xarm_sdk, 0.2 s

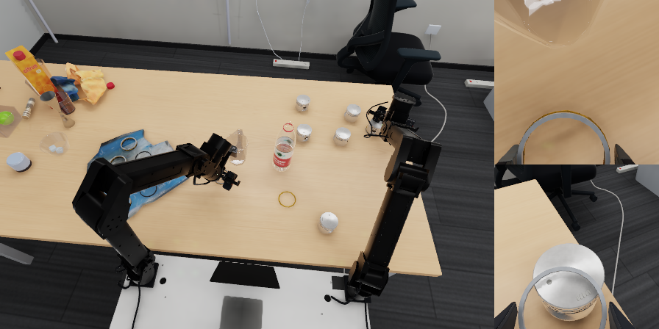R 615 -514 53, 75 -43 -50, -49 -87 2, 56. L 314 112 45, 37 -18 -91, -45 -89 0, 58. Camera -158 1 867, 54 3 -84, 6 -100 1
right.set_servo_cartesian([614.8, -514.4, 52.6, 178.2, -60.0, -27.8])
right.set_gripper_position(547)
left.set_servo_cartesian([314.3, 112.2, 44.8, -179.8, -24.5, -26.9])
left.set_gripper_position(560)

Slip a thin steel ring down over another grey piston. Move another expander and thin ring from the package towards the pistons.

right.set_servo_cartesian([615.6, -516.6, 58.7, 178.7, -60.9, -28.7])
right.set_gripper_position(445)
left.set_servo_cartesian([315.9, 109.6, 46.5, -180.1, -25.0, -26.8])
left.set_gripper_position(438)
